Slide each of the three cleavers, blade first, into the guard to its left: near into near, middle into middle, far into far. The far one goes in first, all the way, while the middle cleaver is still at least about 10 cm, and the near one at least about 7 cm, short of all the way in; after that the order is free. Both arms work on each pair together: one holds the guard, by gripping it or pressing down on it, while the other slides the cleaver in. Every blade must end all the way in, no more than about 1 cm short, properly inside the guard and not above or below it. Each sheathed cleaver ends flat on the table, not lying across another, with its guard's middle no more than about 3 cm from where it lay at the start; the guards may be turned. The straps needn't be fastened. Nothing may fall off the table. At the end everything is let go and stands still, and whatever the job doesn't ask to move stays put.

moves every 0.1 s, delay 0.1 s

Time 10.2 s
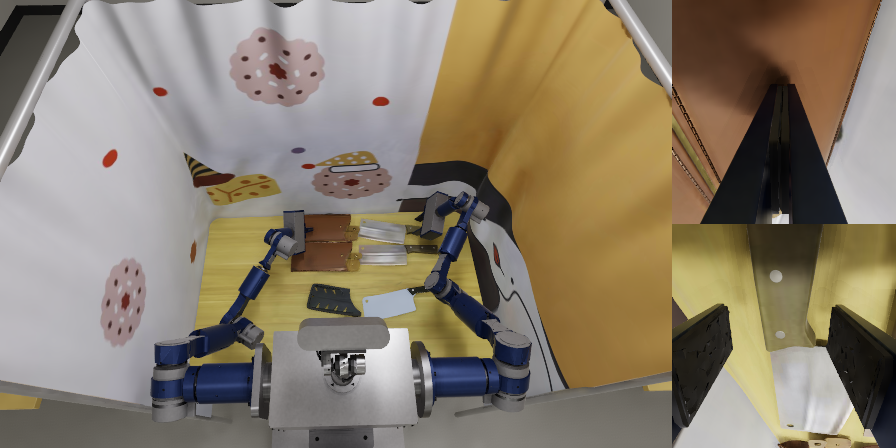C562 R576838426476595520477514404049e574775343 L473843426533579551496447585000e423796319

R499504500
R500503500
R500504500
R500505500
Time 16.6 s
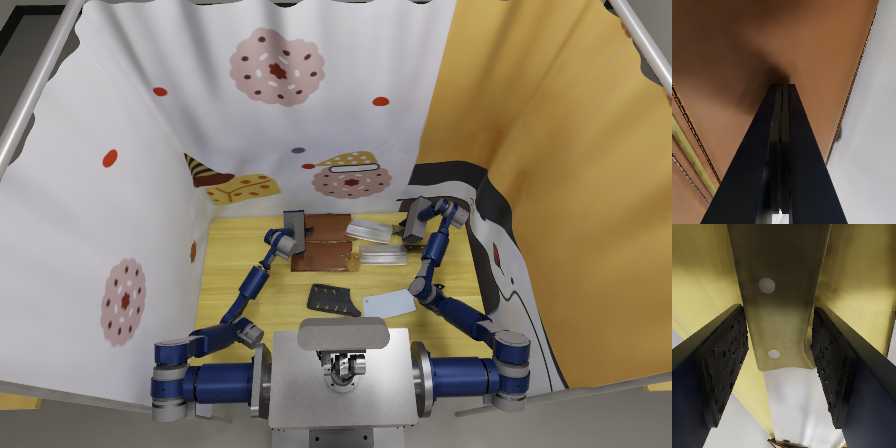C562 R560842425476594522473515405033e562775339 L473843426533579552496446584000e423796320

R489500500 L499502499
R489500500 L500502498
R488501501 L500502499
R486501501 L499502499
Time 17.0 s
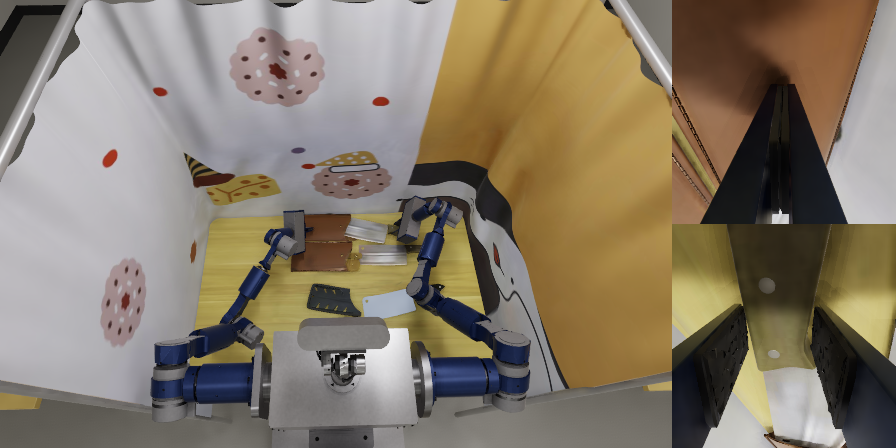C562 R556842425476594522473515405033e559774338 L473843426533579552496446584000e423796320

R486501500 L499502498
R486501500 L499502499
R487501500500500501490 L500502499
R489501500 L500502498
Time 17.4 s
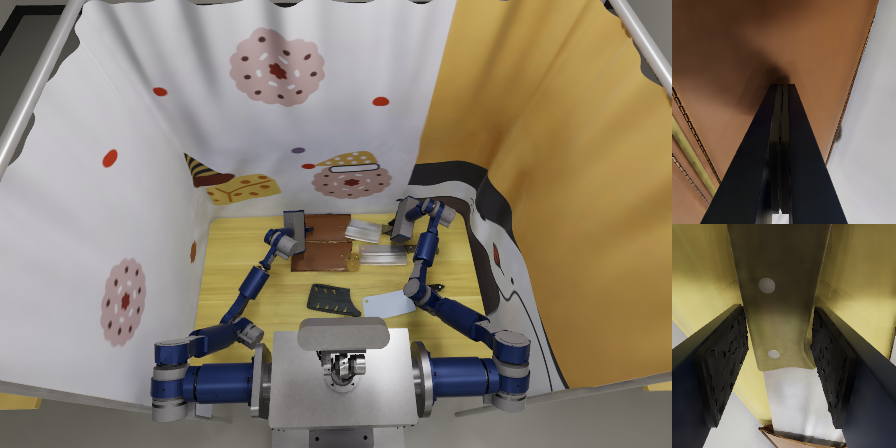C562 R550842425476594522473515405033e557774338 L473843426533579552496446584000e423796319

R490501500 L499502498
R491500500 L499502499
R491500500 L499502499
R492501501 L500502499
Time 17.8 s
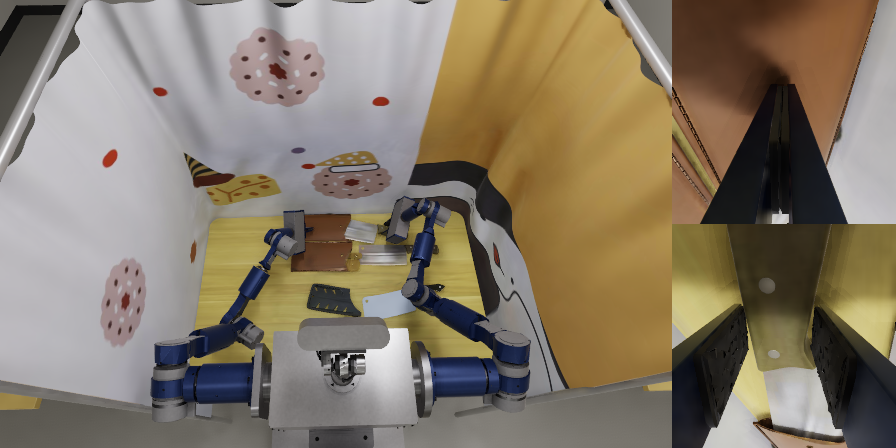C562 R546843425475594522473515405033e556773337 L473843426533579552496446584000e423796319

R493501501 L500502498
R494500500 L499502498
R495500500 L499502499
R495500500 L499502499
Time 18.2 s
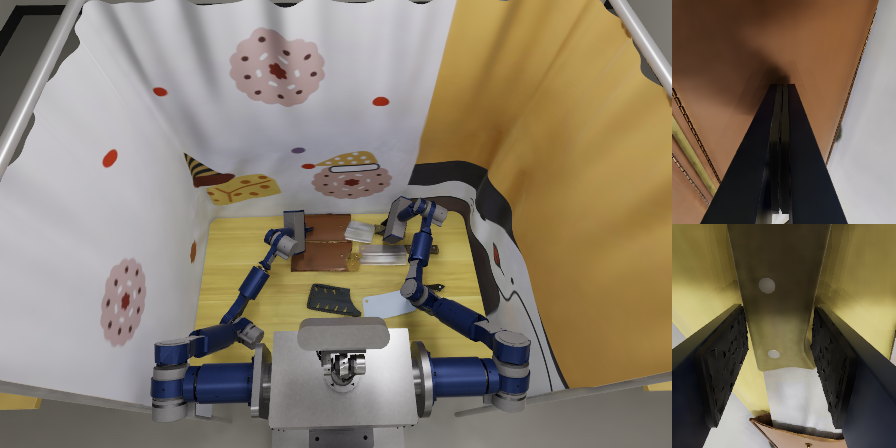C562 R543843425475594522473515405033e555772337 L473843426533579552496446584000e423796319

R495500500 L500502498
R495500500500501500490 L500502498
R495501500 L499502499
R495501500 L499503499
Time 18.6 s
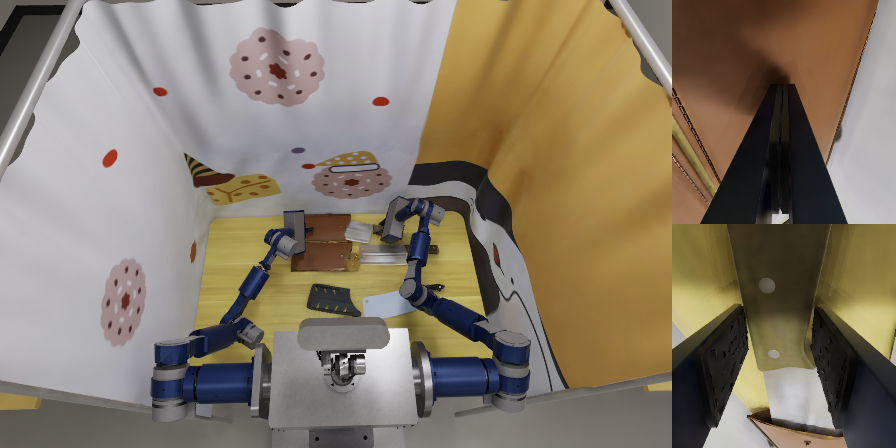C562 R541843425475594522473515405033e554772337 L473843426533579552496446584000e423796319

R495500500 L499502499
R495500500 L499502499
R495501500 L500502499
R495501500 L500502498
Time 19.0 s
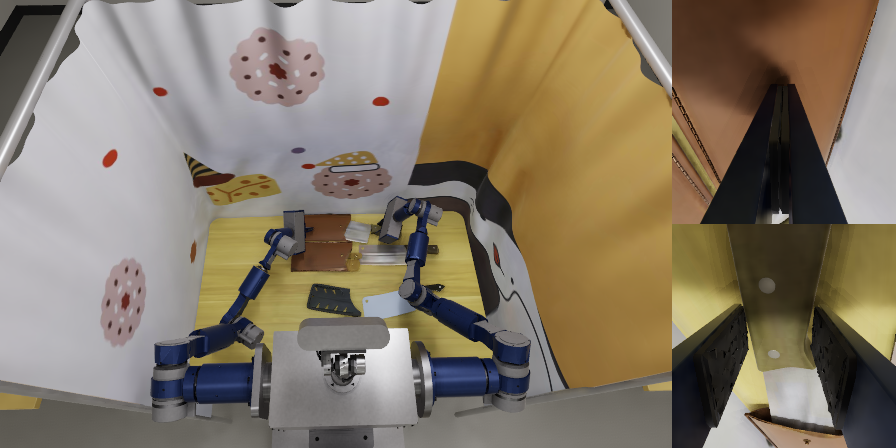C562 R540843425476594523473516405033e554772337 L473843426533579552496446584000e423796320

R496500500 L500502498
R497500500 L500502499
L499502499
L499502499
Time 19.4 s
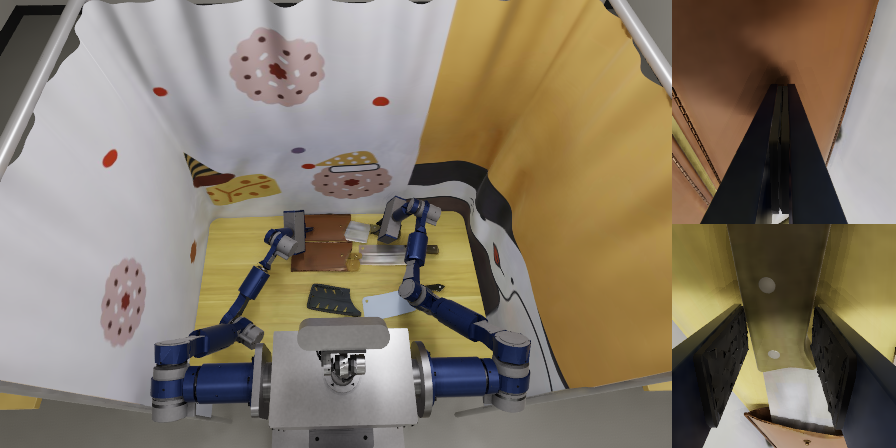C562 R539843426476594523473516405033e553772336 L473843426533579552496446584000e423796319

L499502499
L500502498
L500502498
L499502499
L499502499
R499499502505499497514 L500502498
R499498504510498493508 L500502498
R497498504512497491500 L499502499
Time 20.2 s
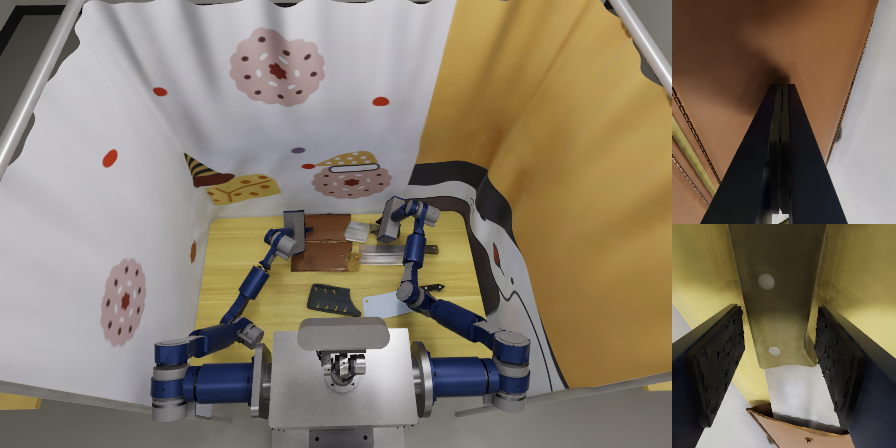C562 R538842427478594528474522406041e551773334 L473843426533579552496446584000e423796319

R498499504513496490500 L499502499
R498499507510494494500 L500502498
R499500510507493498500 L500502498
R501499512507494499500 L499502499
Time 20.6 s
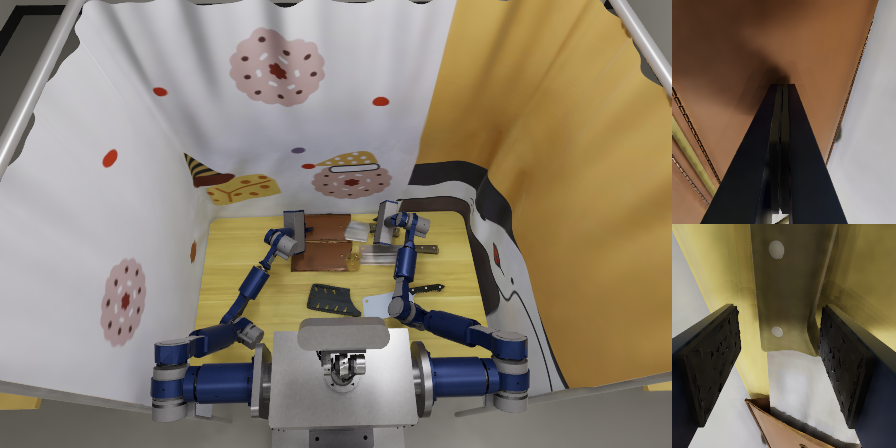C562 R536841429484590541484539409041e547778326 L473843426533579552496446584000e423796319

R501499512507494499500 L499502499
R501488503504496499500 L500502498
R501477494 L500502498
R516467492 L499502499
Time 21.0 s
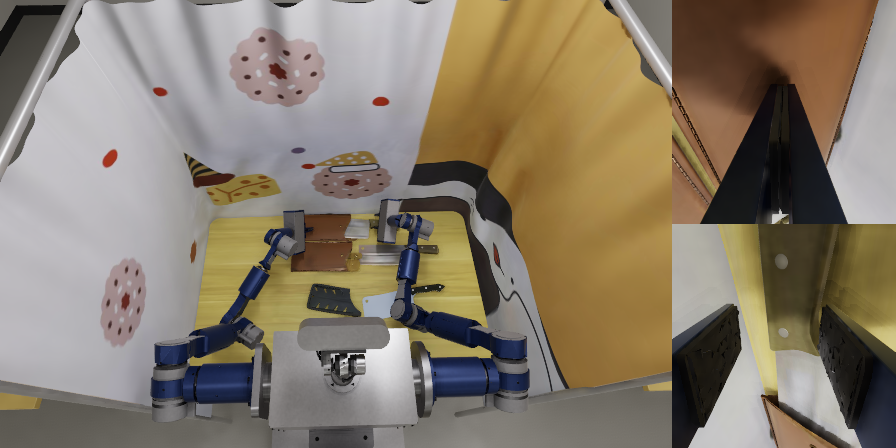C562 R538838432483586547490546412041e548780325 L473843426533579552496446584000e423796319

R531462493 L499502499
R538460495 L500502499
R538460495 L500502498
R522477497 L499502498
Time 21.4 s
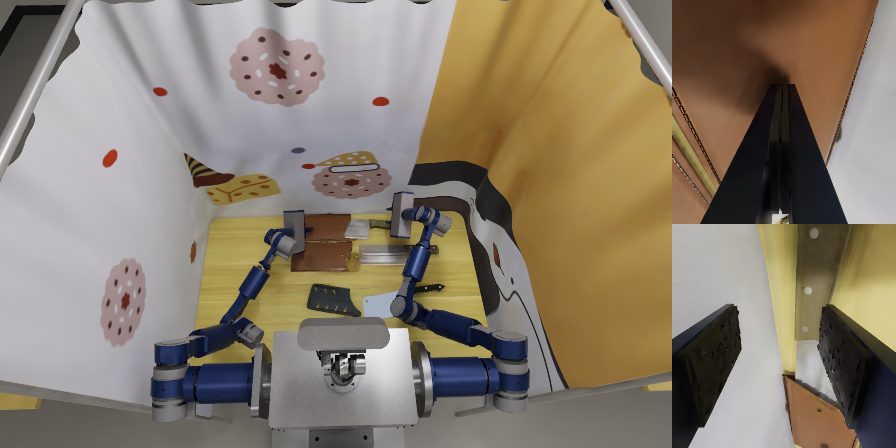C562 R549822430482586547491546412041e548778327 L473843426533579552496446584000e423796320

R506494499 L499502499
L500502499
L500502498
L500502498
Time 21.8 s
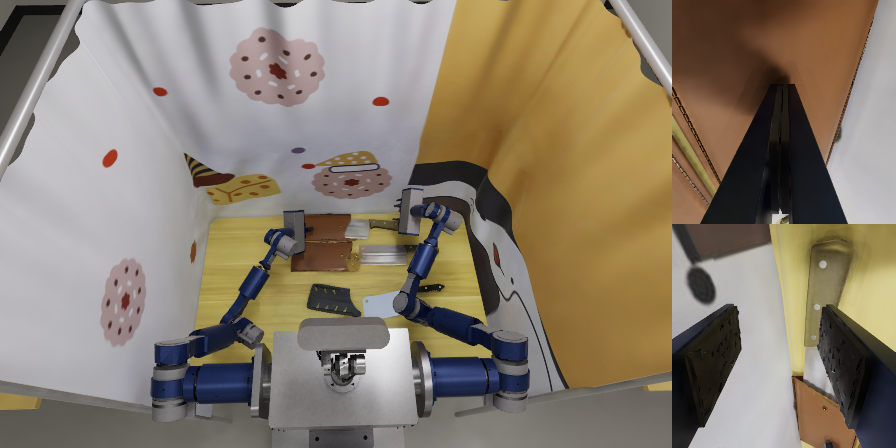C562 R554818430483586548491547412041e551779329 L473843426533579552496446584000e423796320

L499502499
L499502499
L500502498
R514525501499500499500e510510500 L500502498
R541569499496499496500e530527498 L499502499
R551578494494500495500e535529497 L499502499
R529540495497501498500e519515498 L500502498
R507507500 L500502498
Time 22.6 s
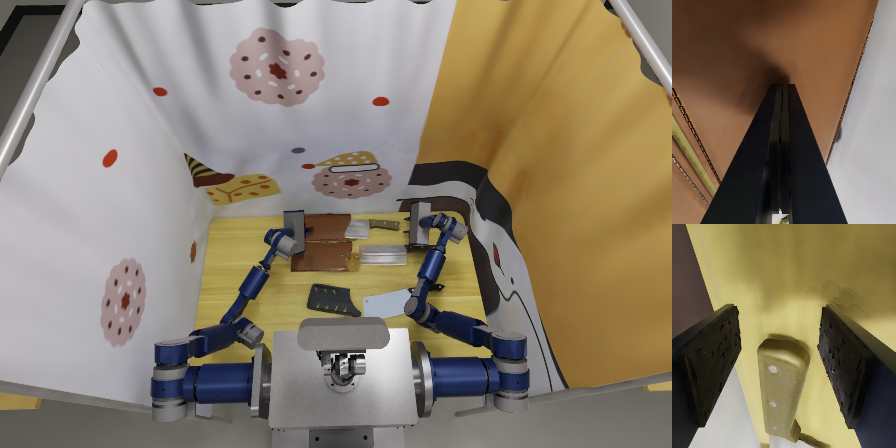C562 R568841428486590542493542409041e559786328 L473843426533579552496446584000e423796319

L499502499
L499502499
L500502498
L500502498
L499502499
L499502499
L500502499
R499502502499500500460 L500502498
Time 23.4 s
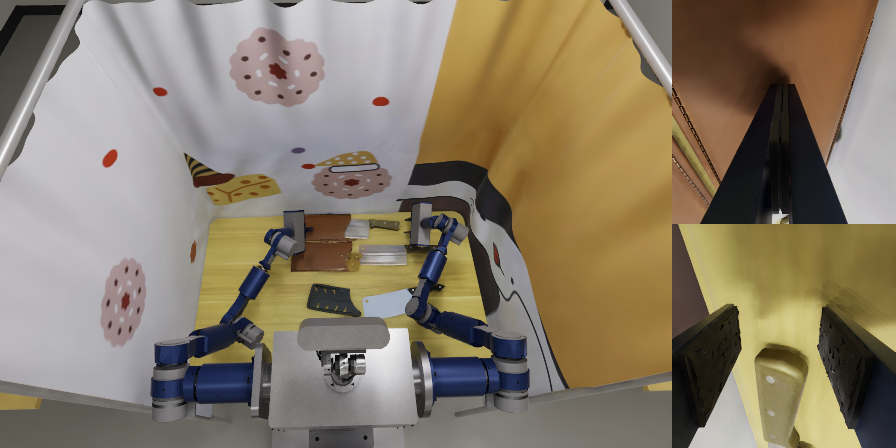C562 R568841428486589543493542410041e560786328 L473843426533579552496446584000e423796319

R499503503499500499460 L499502498
R495506503500500499482 L499502499
R491509501 L500502499
R494507500 L500502498
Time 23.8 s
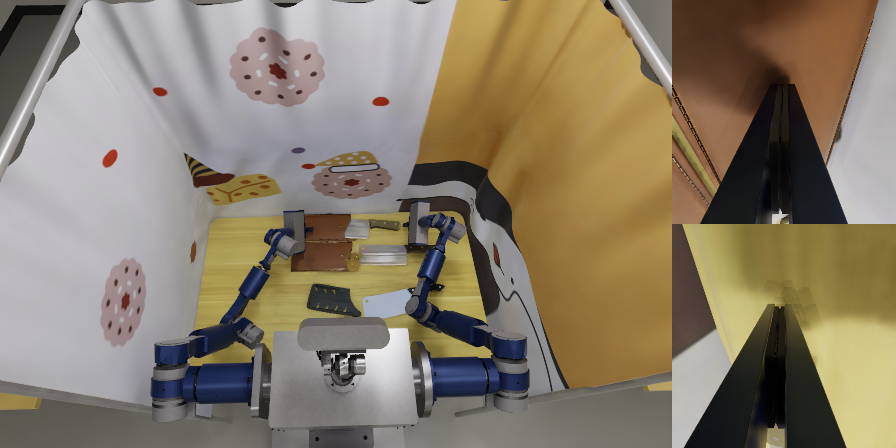C562 R566842430487589543494542410000e560786329 L473843426533579552496446584000e423796319

R492503500 L499502498
R488500502 L499502499
R485500502 L500502499
R485500501 L500502499
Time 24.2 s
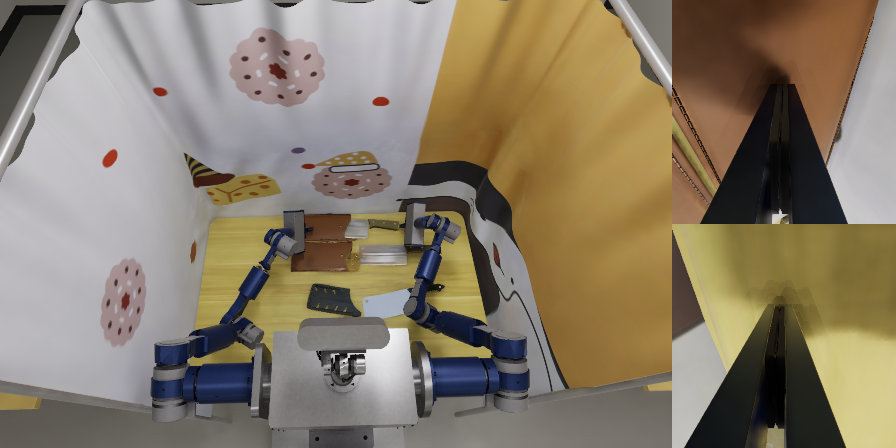C562 R563844430488590543494542410000e558786328 L473843426533579552496446584000e423796319

R485500501 L499502498
R486500502500499501500 L499502498
R485500502 L500502499
R485500501 L500502499
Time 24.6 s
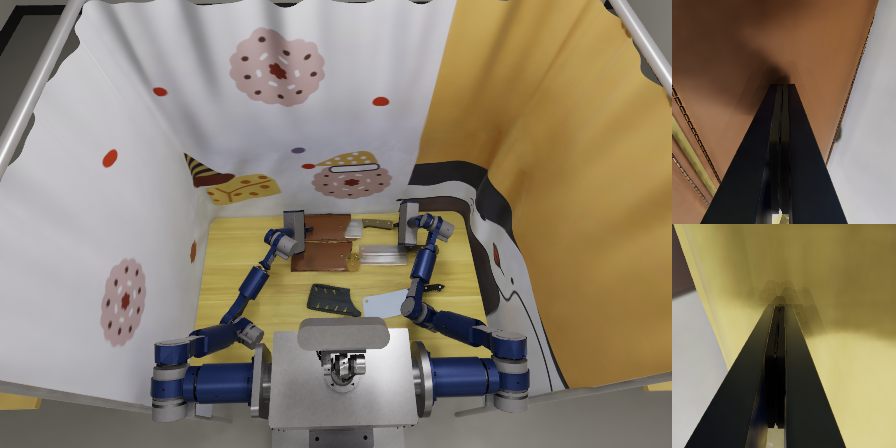C562 R557844431487589543494542410000e556784328 L473843426533579552496446584000e423796319

R485500501 L500502499
R486500502 L499502499
R487500501 L500502498
R489500501 L500502498
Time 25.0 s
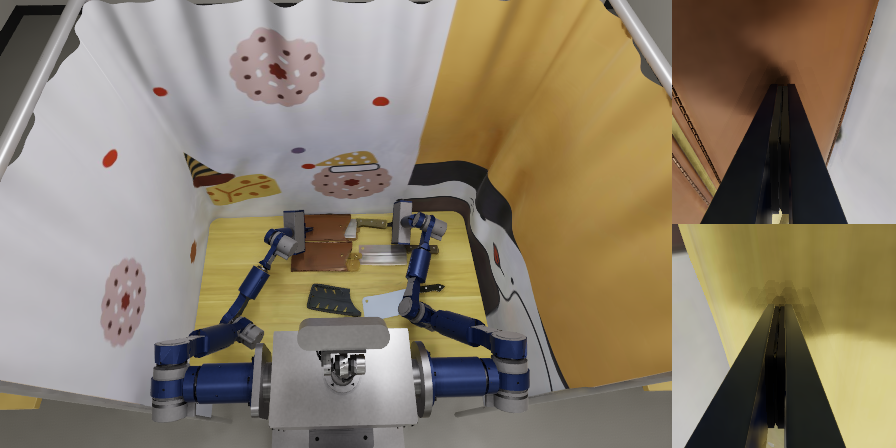C562 R551844431486589543494542410000e554783327 L473843426533579552496446584000e423796320

R490500501500499500500 L499502499
R491500501 L499502499
R491500501 L500502499
R492500500 L500502498
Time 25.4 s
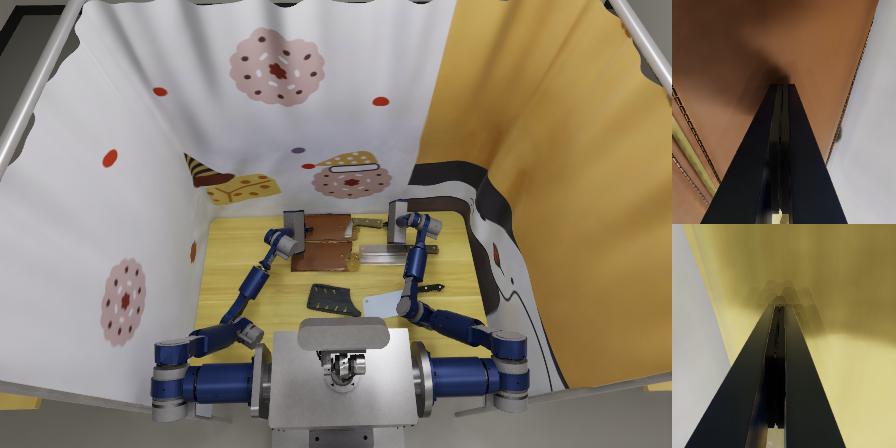C562 R547844432486589543495542410000e553782328 L473843426533579552496446584000e423796319

R493500500 L499502499
R494500501 L499502499
R494500501 L500502498
R494500500 L500502498
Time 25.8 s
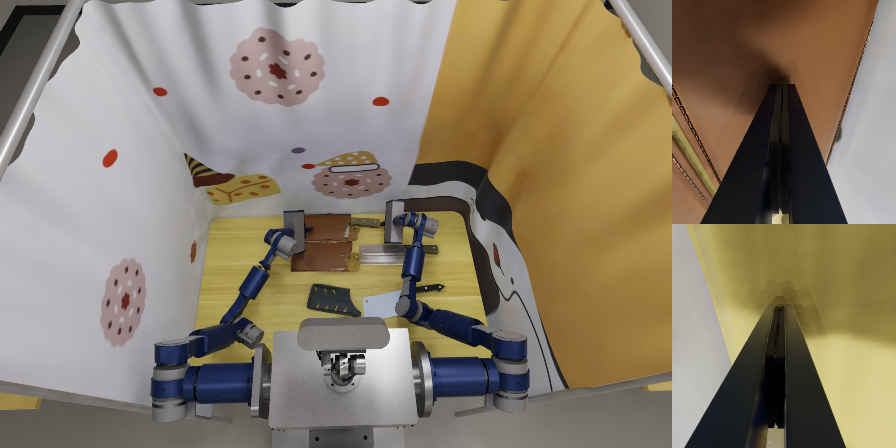C562 R545844432486589543495542410000e552781328 L473843426533579552496446584000e423796320

R495500500 L499502499
R495500500 L499502499
R495500500 L500502499
R494500500 L500502499
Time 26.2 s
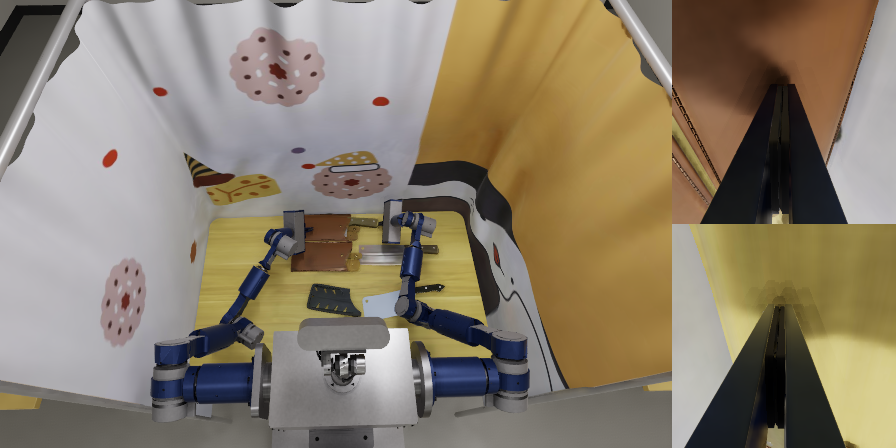C562 R543844432486589543495543410000e552781328 L473843426533579552496446584000e423796319

R494500500 L499502498
R494501500 L499502498
R495501501 L500502499
R495500501 L500502499
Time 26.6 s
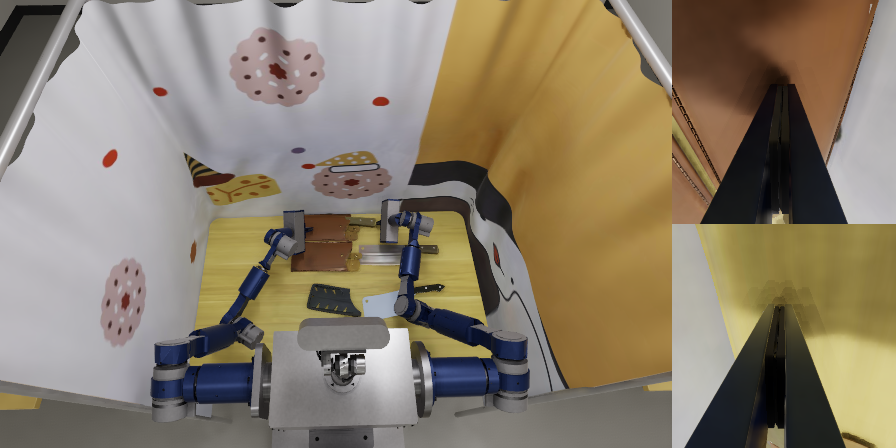C562 R541844433486589543495543410000e551780328 L473843426533579552496446584000e423796319

R495500500 L499502499
R497500500 L499502498
L500502498
L500502499
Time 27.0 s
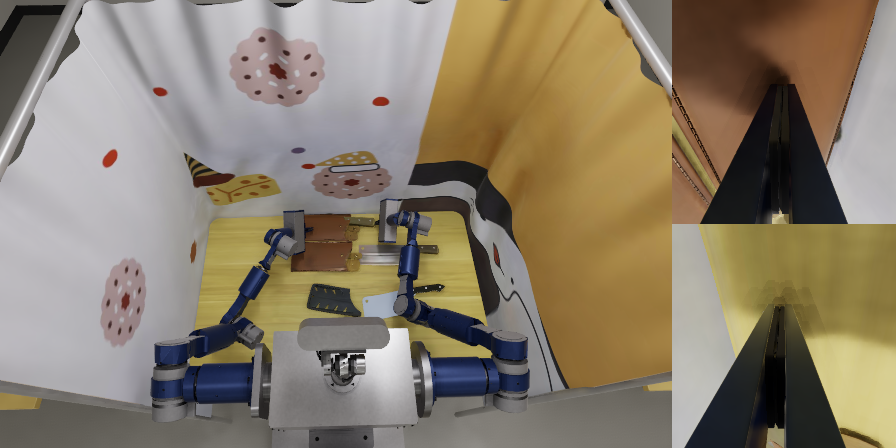C562 R540844433486589543495543410000e551779328 L473843426533579552496446584000e423796319

L500502499
L499502498
L499502499
L500502499
L500502499
R500495498500499500540 L500500499
R500490497500499500540 L500497498
R499489497500500500526 L499496498
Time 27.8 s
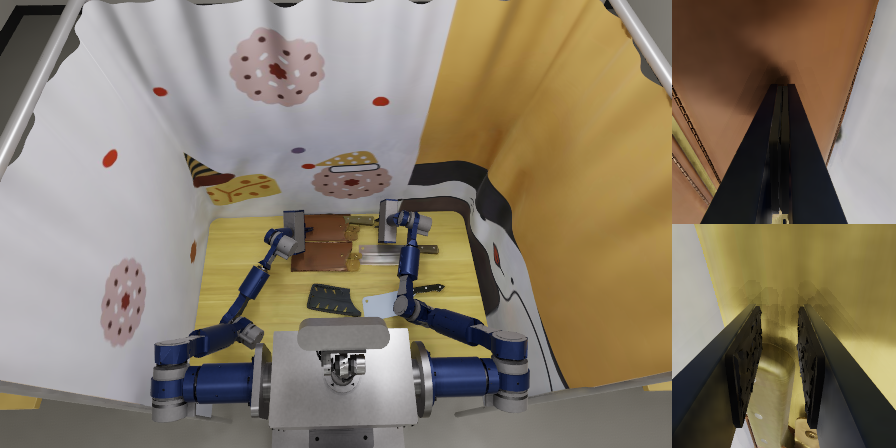C562 R539843432486589542495542409029e550779328 L473843426533579551496447585000e423796320

R500491497500500500505 L500497499
R500492497 L500497500
R501493498 L500496500
R501495499 L500497500
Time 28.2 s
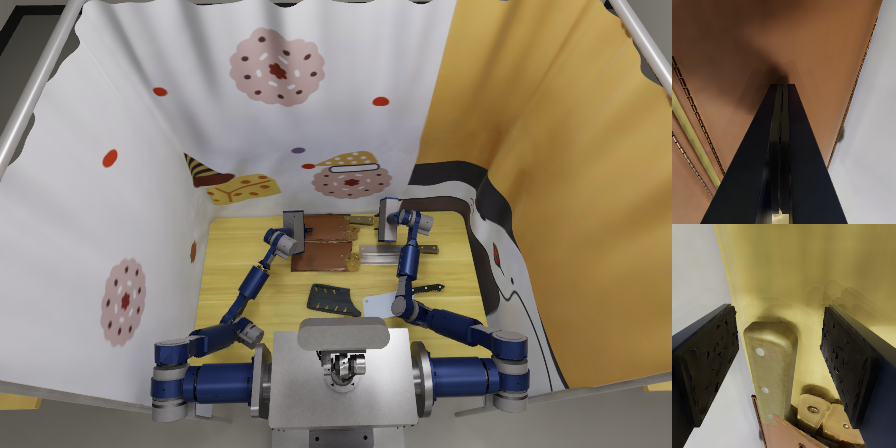C562 R538839431485589543495542410044e549779327 L472842425533580551496448585000e423796319

R508488494 L500489491
R515479489 L500480482
R510487493 L500488487
R502497498 L500498496
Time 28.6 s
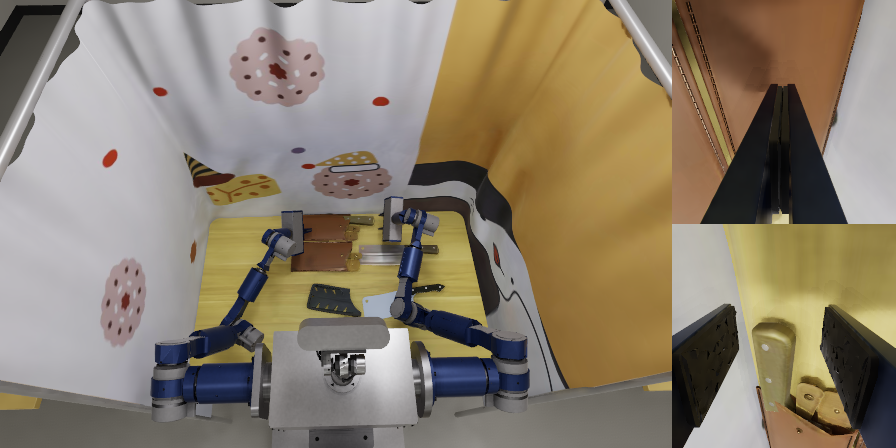C562 R542833428485589543495542410044e548779326 L472837421533580551496448585000e424797318

hold
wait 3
L499503494497500499500e500499501
L498508479489500498500e500499501
L498511462482501496500e500498502
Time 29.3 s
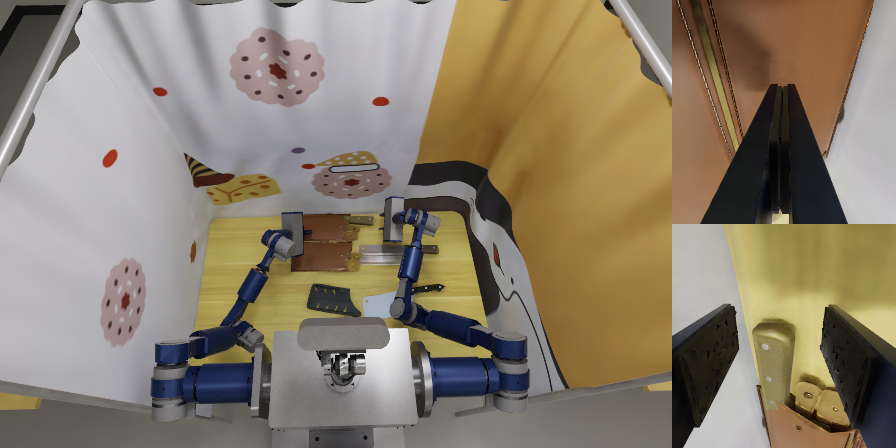C562 R542833428485589543495542410044e548779326 L472838418533582547496452587000e424798318

L500509453479502495500e500498502
L501505454481503496500e500498502
L501501469487503497500e500499502
L500500488495501498500e500499501
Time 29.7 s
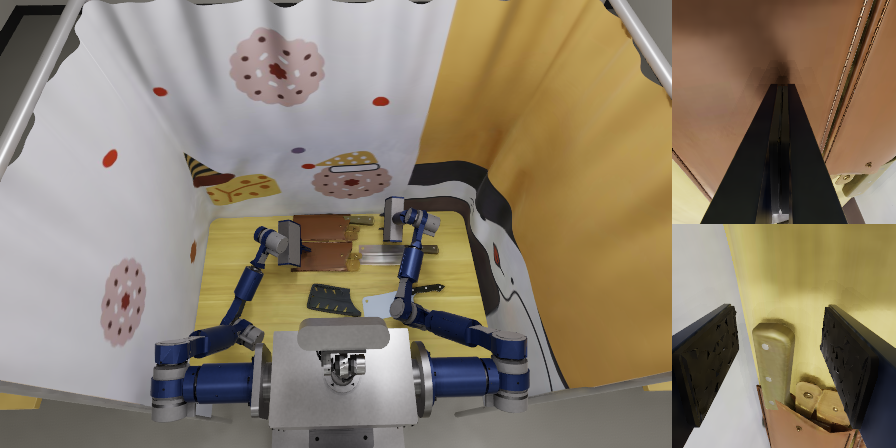C562 R542833428485589543495542410044e548779326 L472841400540589523496477597000e423797318

hold
hold
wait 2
R503501500499500500500e505502502
R511503498497501502500e518509506
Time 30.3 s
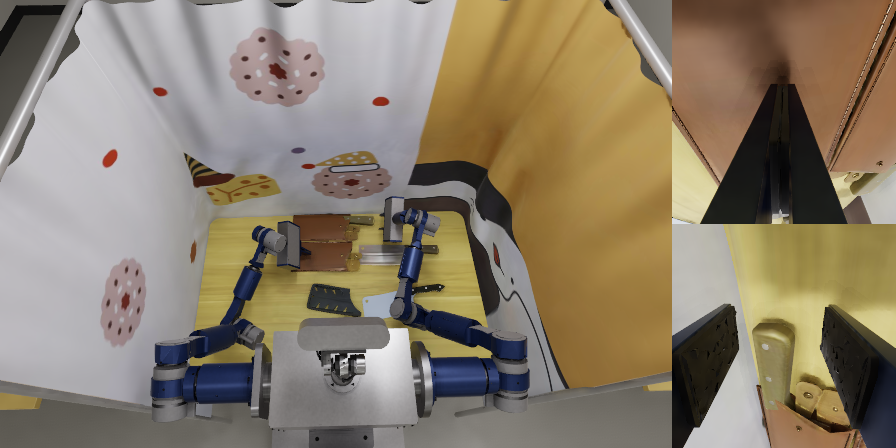C562 R542833428485589542495542409044e549780326 L472841399541589520496480598000e423797318

R521506494495501504500e535517510
R531508487492500505500e551521512
R538509479489499504500e562520513
R544509470486499503500e569516511
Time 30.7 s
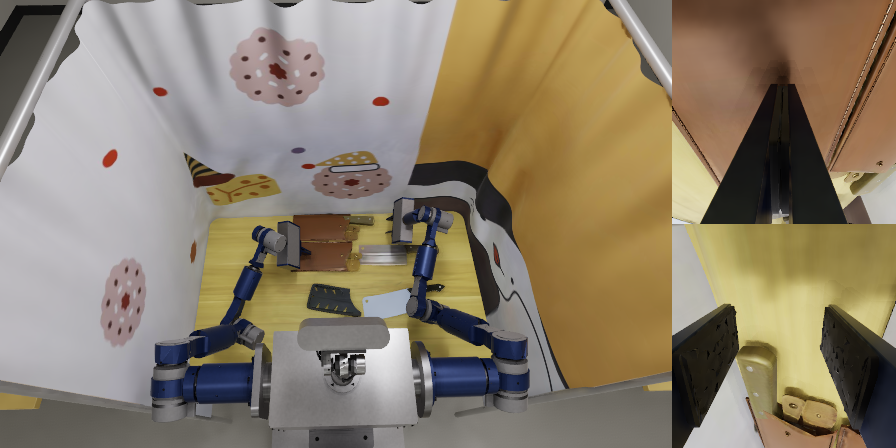C562 R551835424479592533493532406044e564786330 L472841399541589520496480598000e423797318

R547508463485499502500e569510507
R546505461485498501500e562505504
R538503466487498500500e549501502
R524501478492500500500e531499500
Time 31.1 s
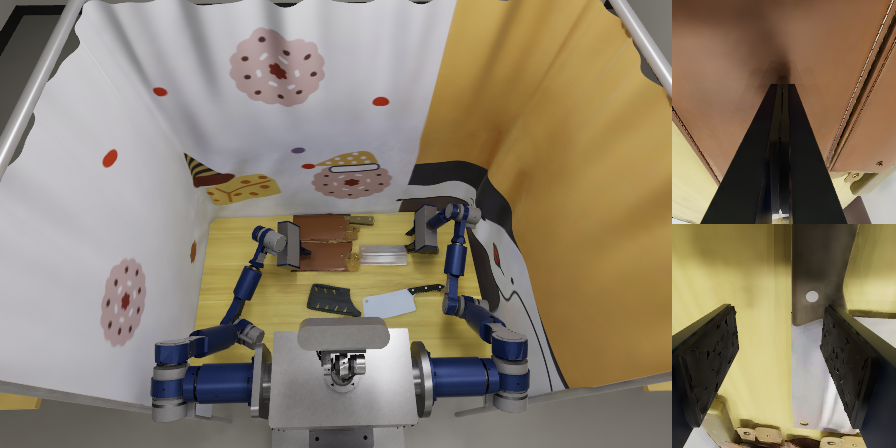C562 R569838409477596512494511401044e589790334 L472841399541589520496480598000e423797318

R510500491e512500499
R502500499
hold
hold
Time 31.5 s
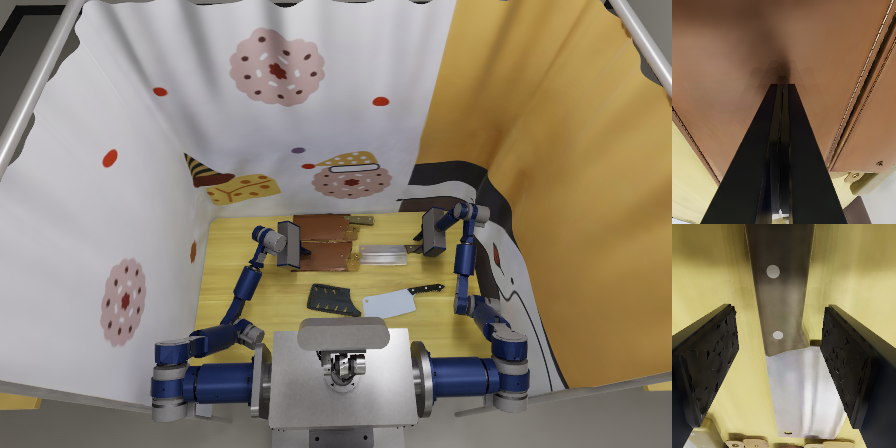C562 R574838406477597508494506400044e596790334 L472841399541589520496480598000e423797318

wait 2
R500502500 L501500502
R500504501501499500500 L502501503
R500505501 L503501503
R500505500 L502500501
R500504500 L500500500
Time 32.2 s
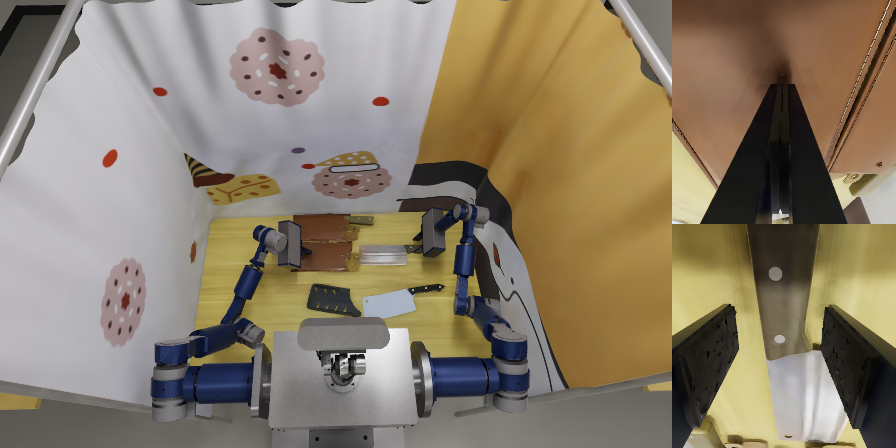C562 R574839406477597508494507400044e596790333 L473842399541589520496480598000e424797319

R500504500 L500501500
R499504500
R500503500
R500503500 L500501500
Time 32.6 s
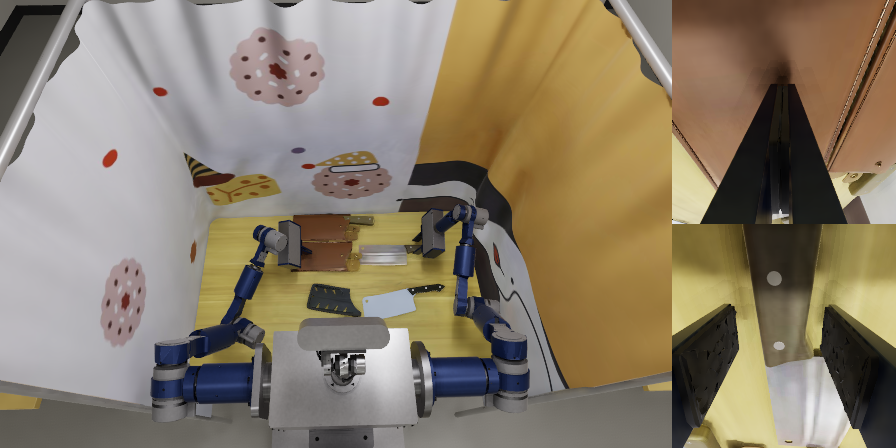C562 R574841406477597508494507400044e596790333 L473842400541589520496479598000e424797319

R500503500
R500503500
R500502500
R500502500
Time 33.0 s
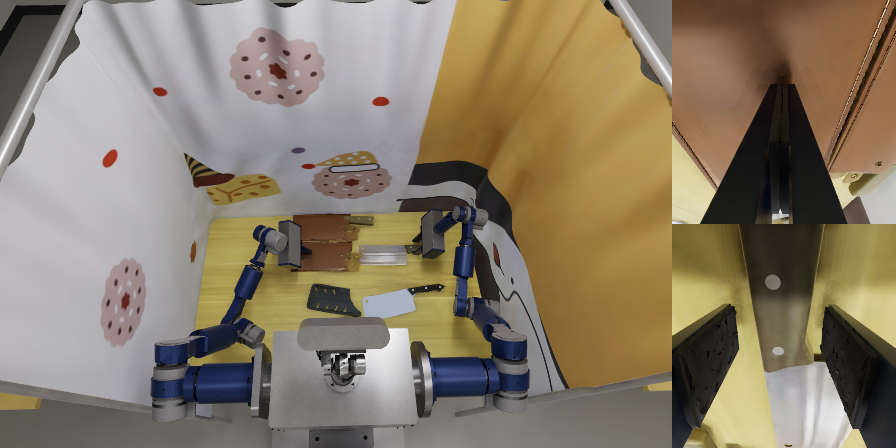C562 R574842406477597508494507400044e596791333 L473842400541589520496479598000e424797319

R500502500 L500501500
R500503500
R500503500
R500502500 L500501500
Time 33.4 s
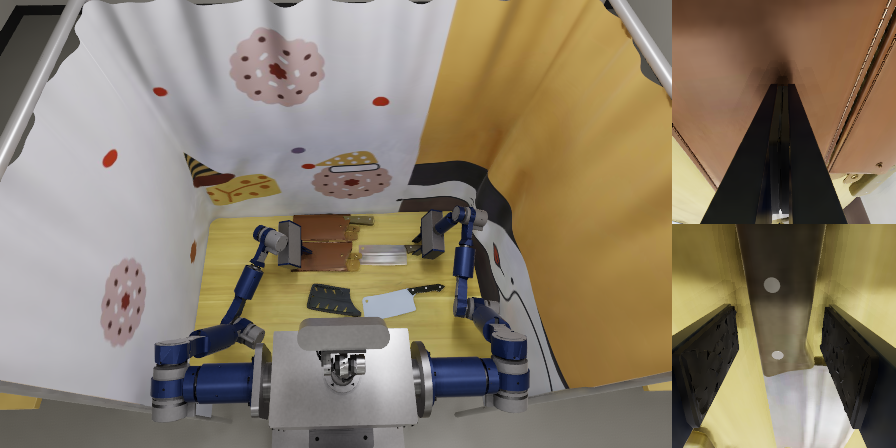C562 R574843406477597508494507400044e596791332 L473842400541589520496479598000e424797319

R500502500
R500503500
hold
hold
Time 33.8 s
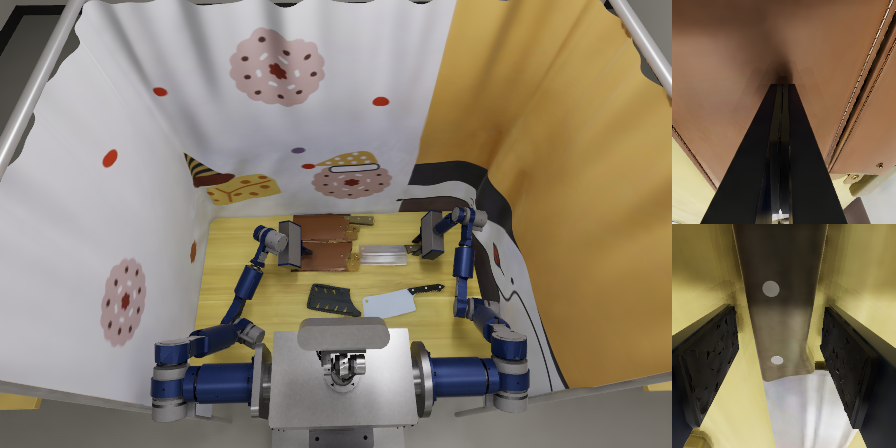C562 R574844406477597508494507400044e596791332 L473842400541589520496479598000e424797319

hold
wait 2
R500500500500500500460 L500501500
R500500500500500500460 L500502500
R500500500500500500470 L500503500
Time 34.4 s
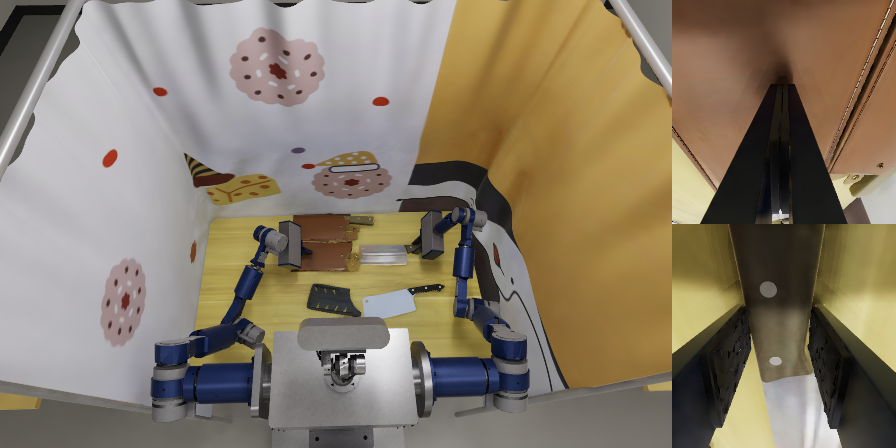C562 R574844406477597508494507400030e596791332 L473842400541589520496479598000e424797319

R500500500500500500470 L500503500
R500500500500500500470 L500502500
L500502500
L500502500
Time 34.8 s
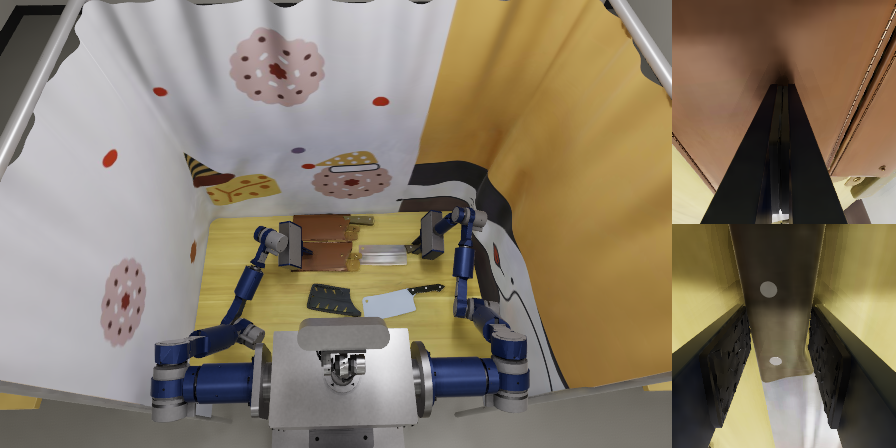C562 R574844406477597508494507400030e596791332 L473843400542589520496479598000e424797318

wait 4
R504499500
R508499500
R508499500
R508499499
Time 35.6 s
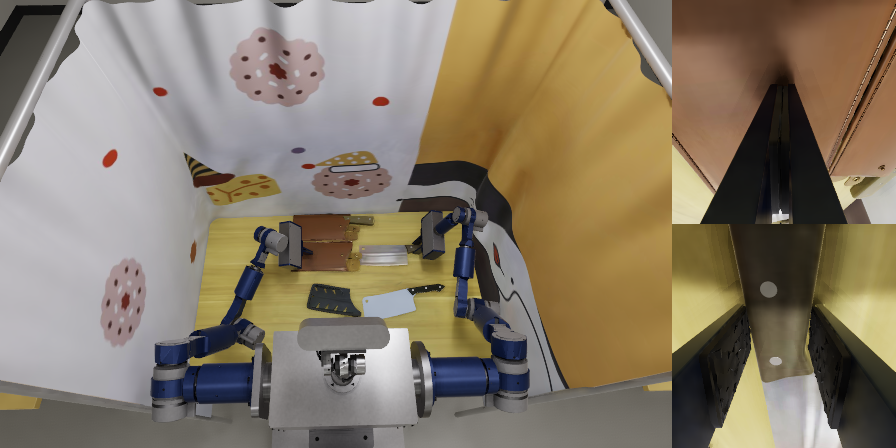C562 R575844406477597508495507400030e597791332 L473843400542589521496479598000e424797318

R507499499
R506499500
R505499500
R502490500
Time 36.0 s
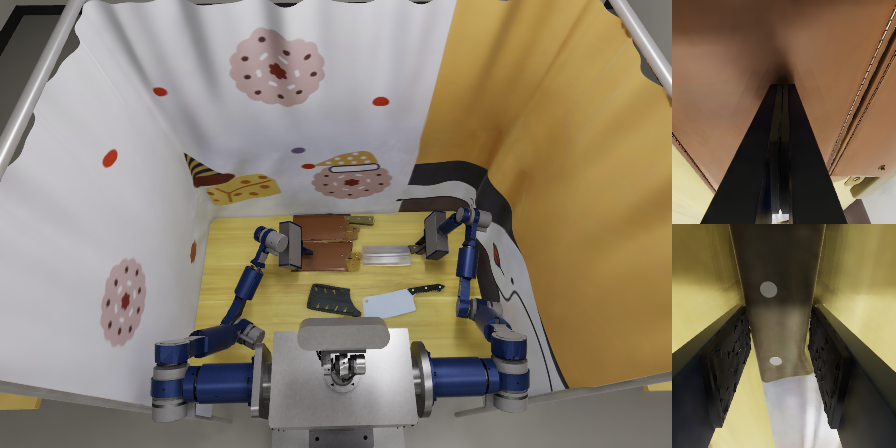C562 R578844406477597508495507400030e598791332 L473843400542589521496479598000e424797318

R500480500
R500485501
R500495500
hold
